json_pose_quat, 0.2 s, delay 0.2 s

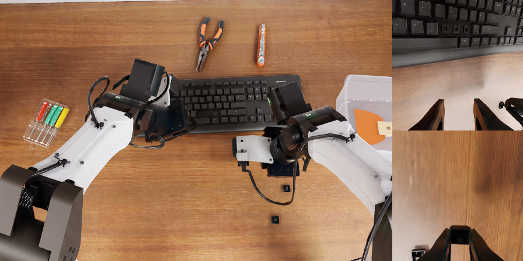R 272 -136 60, 5 19 -98, 100 0 5, 16. L 347 34 97, 16 -58 -80, 6 -81 59, 26. Camera 27 35 897, 36 -2 -93, -3 -100 1
{"right": {"position": [0.272, -0.136, 0.060], "rotation": [0.052, -0.703, -0.704, -0.085], "gripper": 0.016}, "left": {"position": [0.347, 0.034, 0.097], "rotation": [0.307, 0.948, 0.052, 0.067], "gripper": 0.026}}

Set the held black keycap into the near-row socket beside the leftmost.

{"right": {"position": [0.251, -0.098, 0.100], "rotation": [0.200, -0.669, -0.683, -0.215], "gripper": 0.012}, "left": {"position": [0.308, 0.035, 0.141], "rotation": [0.492, 0.866, 0.050, 0.068], "gripper": 0.027}}
